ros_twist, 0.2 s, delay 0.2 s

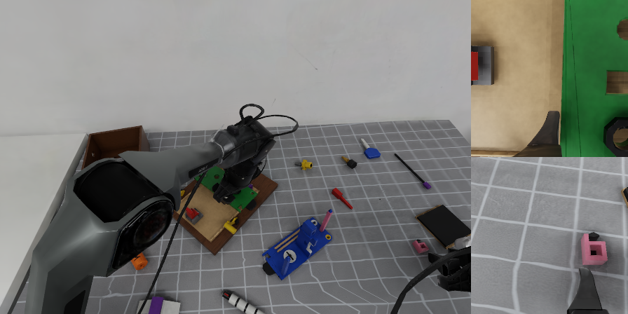R 208 -372 46, 69 13 -71, 18 -98 0, 38. L 378 59 55, 16 17 -97, 75 -66 0, 67. Camera 11 38 597, 66 2 -75, 0 -100 -3

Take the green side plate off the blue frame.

right_twist: {linear: {x: 0.000, y: 0.000, z: 0.000}, angular: {x: 0.00, y: 0.00, z: 0.00}}
right_gripper: {position: 0.038}
left_twist: {linear: {x: -0.001, y: -0.002, z: 0.000}, angular: {x: 0.00, y: 0.00, z: 0.00}}
left_gripper: {position: 0.026}
